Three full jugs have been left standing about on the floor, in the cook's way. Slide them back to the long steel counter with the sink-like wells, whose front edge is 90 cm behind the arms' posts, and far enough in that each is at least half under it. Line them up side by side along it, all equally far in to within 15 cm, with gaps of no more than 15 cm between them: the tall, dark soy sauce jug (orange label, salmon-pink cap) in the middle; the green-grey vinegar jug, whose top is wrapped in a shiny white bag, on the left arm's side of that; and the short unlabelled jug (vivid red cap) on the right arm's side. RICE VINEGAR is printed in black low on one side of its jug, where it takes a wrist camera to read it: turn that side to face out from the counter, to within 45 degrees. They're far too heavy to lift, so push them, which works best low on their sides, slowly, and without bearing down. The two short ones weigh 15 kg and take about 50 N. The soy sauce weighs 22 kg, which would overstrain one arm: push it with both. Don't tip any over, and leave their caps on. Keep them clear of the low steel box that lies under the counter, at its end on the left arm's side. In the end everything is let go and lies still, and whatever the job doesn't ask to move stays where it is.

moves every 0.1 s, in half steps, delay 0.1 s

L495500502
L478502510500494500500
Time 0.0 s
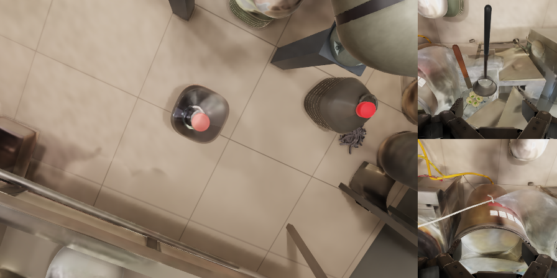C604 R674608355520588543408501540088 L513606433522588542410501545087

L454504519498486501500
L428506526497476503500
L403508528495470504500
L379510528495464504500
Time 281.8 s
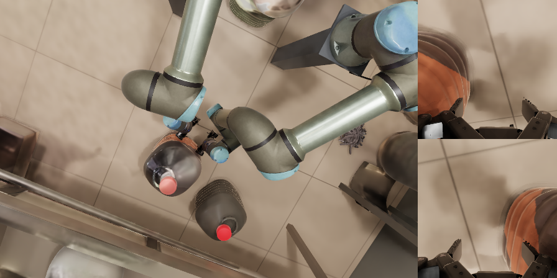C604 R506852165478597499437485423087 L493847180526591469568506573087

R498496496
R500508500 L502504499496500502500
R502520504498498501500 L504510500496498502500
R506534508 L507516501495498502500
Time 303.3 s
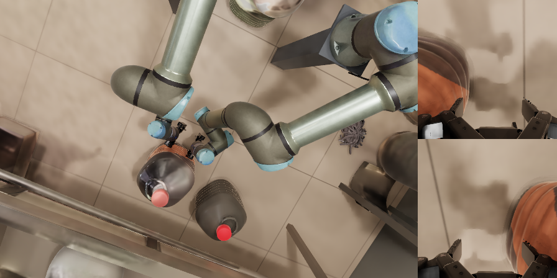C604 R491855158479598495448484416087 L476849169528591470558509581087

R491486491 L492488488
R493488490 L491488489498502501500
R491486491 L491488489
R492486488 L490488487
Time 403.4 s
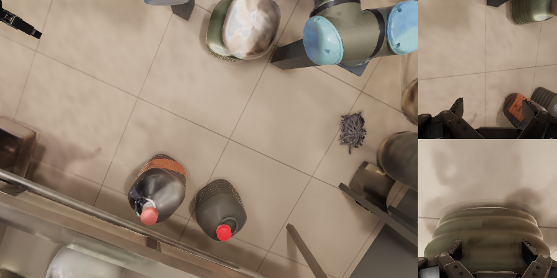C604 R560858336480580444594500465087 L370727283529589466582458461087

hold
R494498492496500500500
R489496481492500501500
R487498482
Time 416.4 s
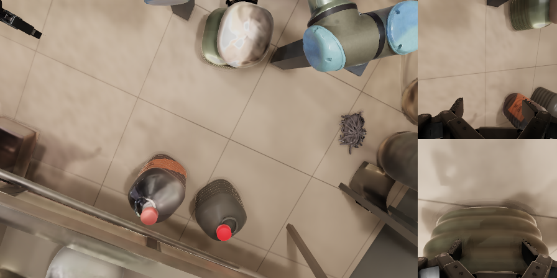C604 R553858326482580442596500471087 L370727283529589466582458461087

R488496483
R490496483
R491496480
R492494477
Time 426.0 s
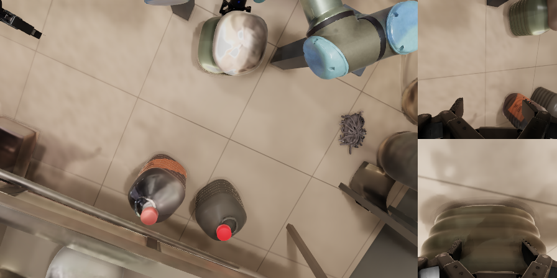C604 R545858317487579440598499478088 L370727283529589466582458461087

R493498485
R494496483
R492496477
R491496475
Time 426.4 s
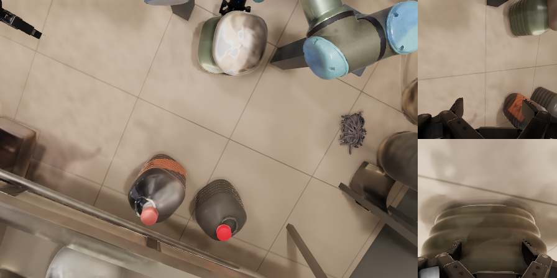C604 R545858317487579440598500478087 L370727283529589466582458461087

R493496470
R489494470
R500500500500500500500
R500500500
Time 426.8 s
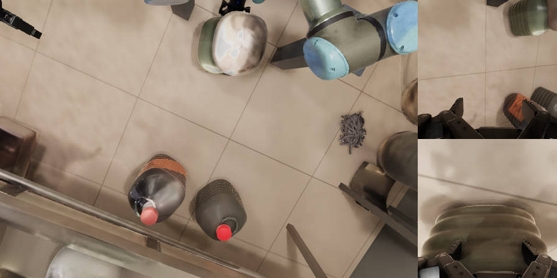C604 R544857316487580441598500478088 L370727283529589466582458461087

R504502500
hold
hold
R497498493497498499500
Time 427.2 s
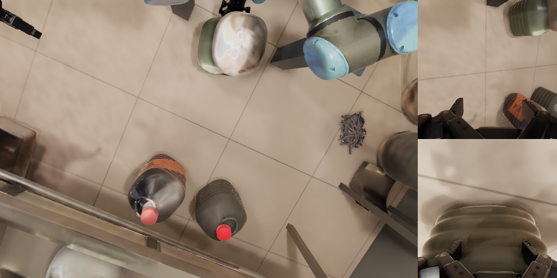C604 R545858316487580441598500478087 L370727283529589466582458461087

R493496484
R490496483
R491496480
R489496472
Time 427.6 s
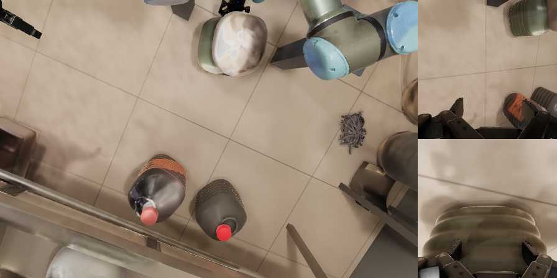C604 R545858317488580441598499479087 L370727283529589466582458461087

R489496470
R500500500500500500500
R500500500
R503504503
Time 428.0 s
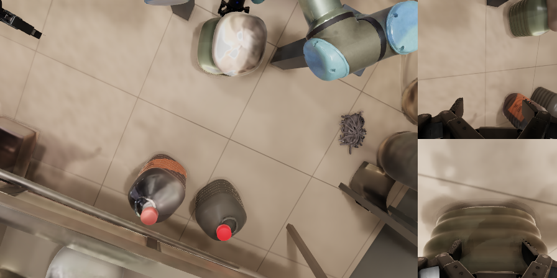C604 R544858317488580441598499479087 L370727283529589466582458461087

R501504502
R502504505
R497498493498500501500
R493496484496498502500
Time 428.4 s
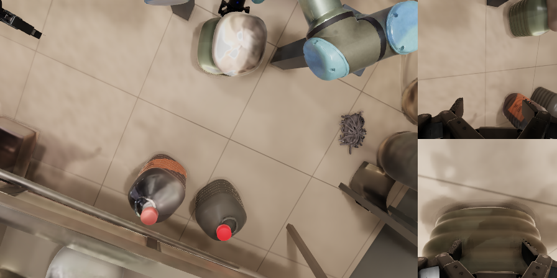C604 R544858317487580441598500479087 L370727283529589466582458461087

R490496483
R493498485
R494496483
R490496478
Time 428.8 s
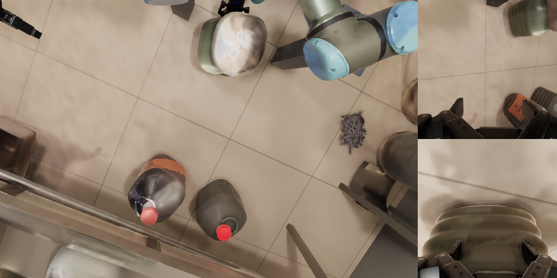C604 R544858316487580441598500479088 L370727283529589466582458461087

R495496474
R490494474
R491494465
R490494467
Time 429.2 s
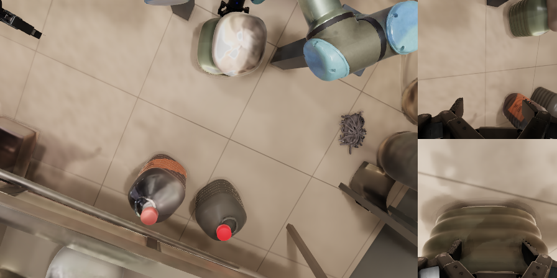C604 R543858316487580441598500479088 L370727283529589466582458461087

R497494464
R491492465
R493494459
R488492459
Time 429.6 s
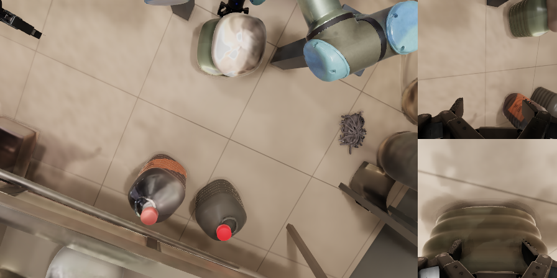C604 R543858315488580442598500480087 L370727283529589466582458461087

R500500500500500500500
R500500500
R506502504
hold
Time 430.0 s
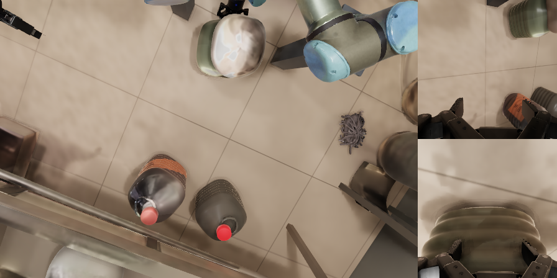C604 R543858314488580442598500480087 L370727283529589466582458461087

hold
hold
R496498491497498499500
R492496482493498499500
R490496483
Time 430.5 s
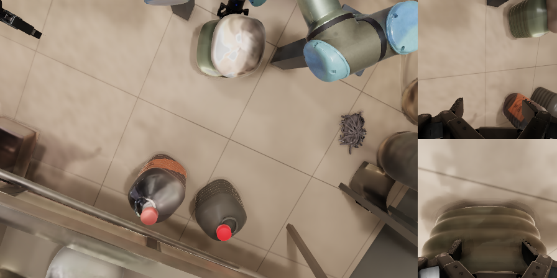C604 R543858314488580441598500480088 L370727283529589466582458461087

R492496482
R494496481
R492496477
R497496473
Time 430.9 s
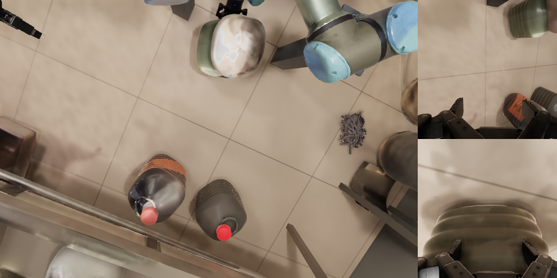C604 R542858313488580441598500480088 L370727283529589466582458461087

R492494473
R493494466
R489494466498500501500
R493494461
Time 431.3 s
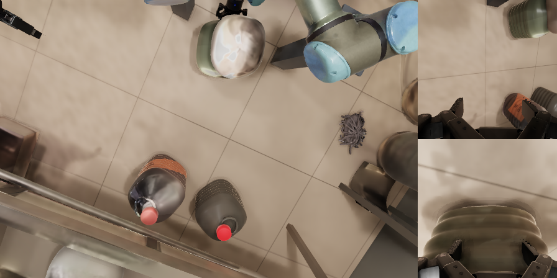C604 R542857313489580441598500481087 L370727283529589466582458461087

R487492462
R500500500500500500500
R500500500
R505506502
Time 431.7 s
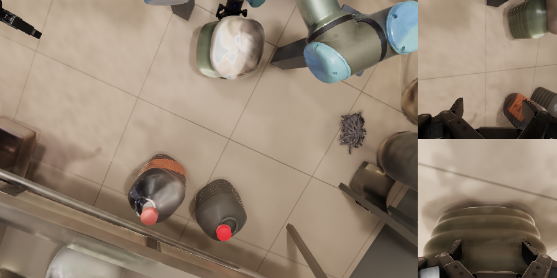C604 R542857313489581442598500481087 L370727283529589466582458461087

hold
R502504505
R497498493497498499500
R493496484496496500500
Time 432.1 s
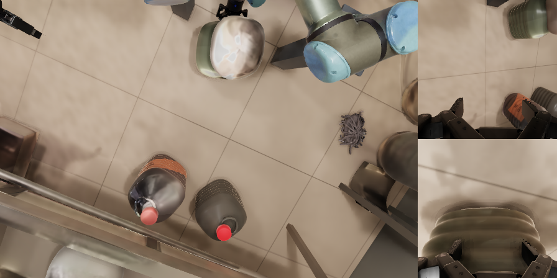C604 R542858313488580441598500481087 L370727283529589466582458461087

R490496483
R492496486
R494496483
R492496477
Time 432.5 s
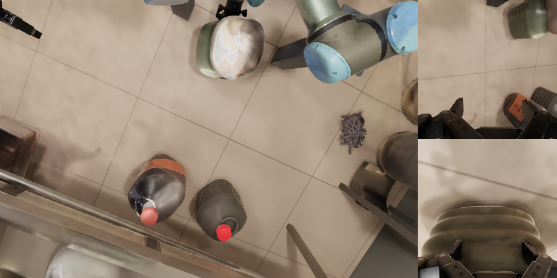C604 R542858312489580440598500482088 L370727283529589466582458461087

R491496475
R494496472
R492494473
R492494462
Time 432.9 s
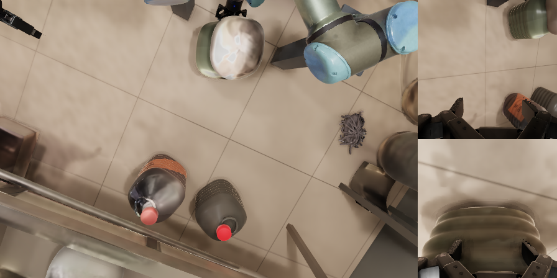C604 R541858312489580441598500482087 L370727283529589466582458461087

R491494467
R496496462496498502500
R491494465
R494494459
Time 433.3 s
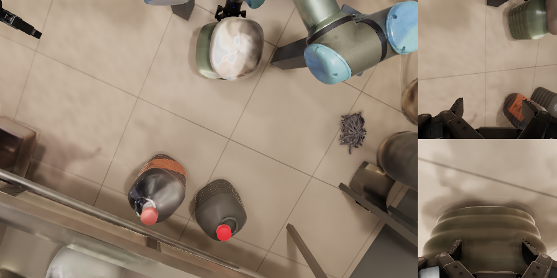C604 R541858311490580441598500483087 L370727283529589466582458461087

R490492463
R493494455494498501500
R491492460
R494492452494496501500
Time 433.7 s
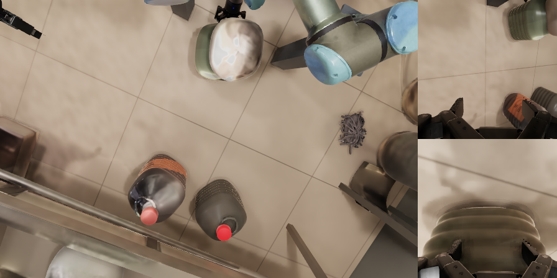C604 R540857310489581442599501483087 L370727283529589466582458461087

R490492458
R500500500500500500500
R500500500
R511508510
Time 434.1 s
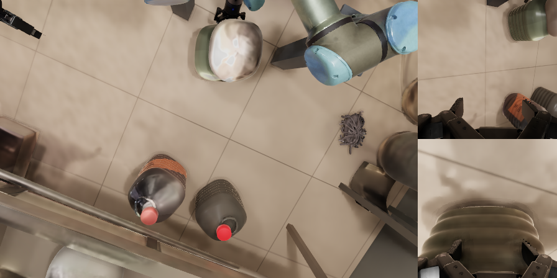C604 R540857310490581442599501484087 L370727283529589466582458461087

R506504508
R502502505
hold
hold
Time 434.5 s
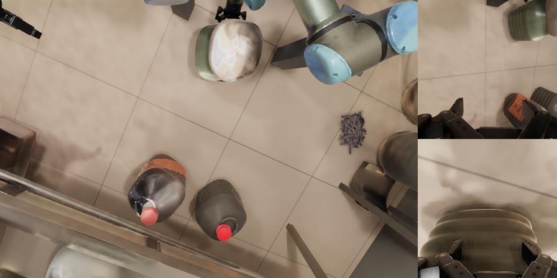C604 R541858311489581442599501483087 L370727283529589466582458461087

R493500508496498500500
R483500516494498501500
R475502518
R472500511
R479500498
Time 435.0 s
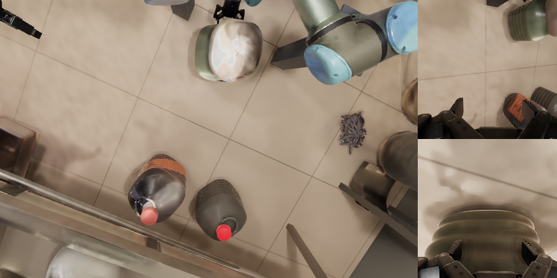C604 R538858312490579440599501484087 L370727283529589466582458461087

R488498492
R496498486
R495498480
R496498482
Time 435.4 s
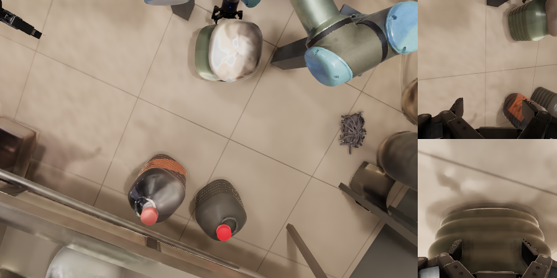C604 R536858310490579440599501484087 L370727283529589466582458461087

R497498484
R499500487
R498500486
R499498483
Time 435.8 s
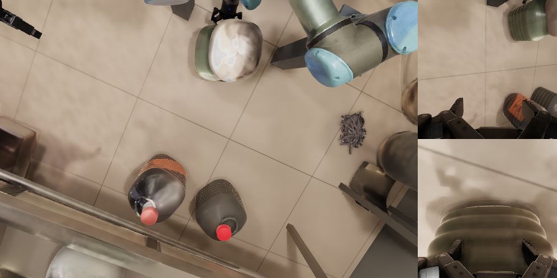C604 R536858309490580441599501484088 L370727283529589466582458461087

R500498480
R501496478
R497496475
R499496468
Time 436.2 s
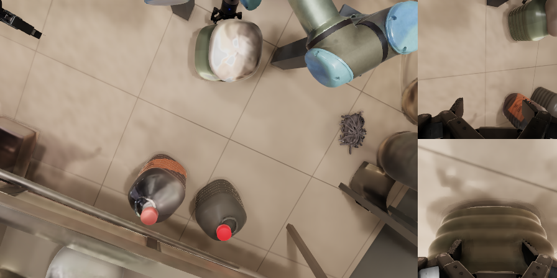C604 R536858309490580441599501484087 L370727283529589466582458461087

R494496468
R499496463496498500500
R492494464
R500500500500500500500
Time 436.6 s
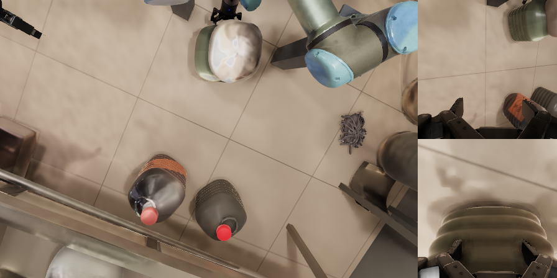C604 R536858309490581442599501485087 L370727283529589466582458461087

R500500500
R508506507
R501504502
R502504505
